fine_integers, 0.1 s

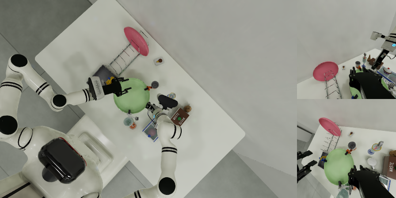R 430 -91 148, 12 39 -91, 36 -87 -33, 21. L 415 64 252, 77 -40 -49, -50 -86 -9, 36. Camera 368 -105 1354, 6 4 -100, 68 -73 1
42983,-9055,14818,-27102,-4680,-2644,2109,41534,6357,25166,24587,-7280,14702,3628

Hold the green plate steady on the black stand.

42675,-7851,14836,-26854,-4824,-2455,2060,40520,4623,24595,25016,-8157,13511,3556
